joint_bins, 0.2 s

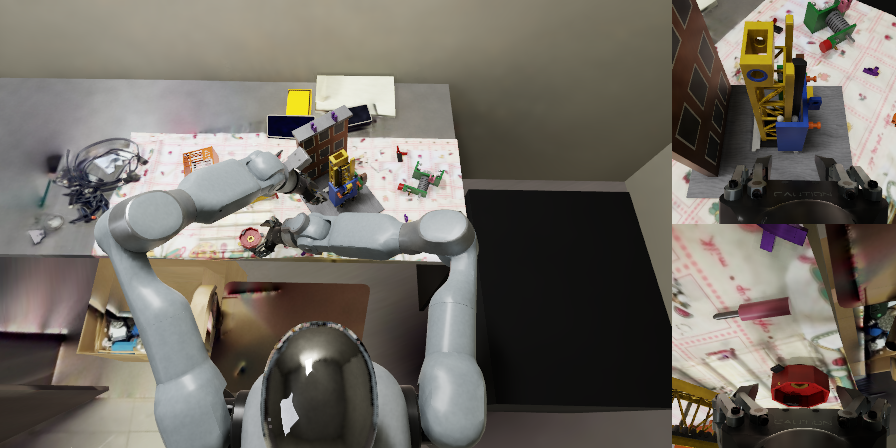R joints 24 78 -84 81 -93 19 -5, 517 220 30, 27 66 -71, -93 36 -2, 86. L joints -57 -72 114 -80 -109 22 18, 614 15 125, 27 -43 -86, -85 -53 0, 48. Camera -1 -19 1221, 43 -1 -90, -2 -100 0

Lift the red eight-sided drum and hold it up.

123 130 132 123 124 130 129 220 128 128 128 128 128 128 128 122
